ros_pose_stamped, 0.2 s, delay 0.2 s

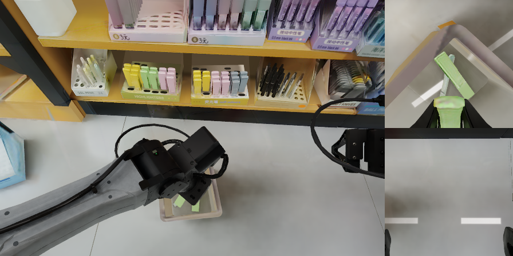R 275 -317 309, 49 2 -87, 2 -100 -1, 98. L 259 -6 133, 28 -19 -94, -58 -81 -1, 21. Camera 74 -18 678, 53 4 -85, 7 -100 0
right_pose: {position: {x: 0.2753, y: -0.3168, z: 0.3090}, orientation: {x: -0.968, y: -0.011, z: -0.251, w: 0.005}}
right_gripper: {position: 0.0981}
left_pose: {position: {x: 0.2587, y: -0.0063, z: 0.1327}, orientation: {x: 0.938, y: -0.302, z: 0.165, w: 0.047}}
left_gripper: {position: 0.0206}

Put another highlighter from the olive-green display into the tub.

right_pose: {position: {x: 0.2752, y: -0.3168, z: 0.3090}, orientation: {x: -0.968, y: -0.011, z: -0.251, w: 0.006}}
right_gripper: {position: 0.0982}
left_pose: {position: {x: 0.2644, y: -0.0121, z: 0.0868}, orientation: {x: 0.933, y: -0.300, z: 0.187, w: 0.059}}
left_gripper: {position: 0.0102}
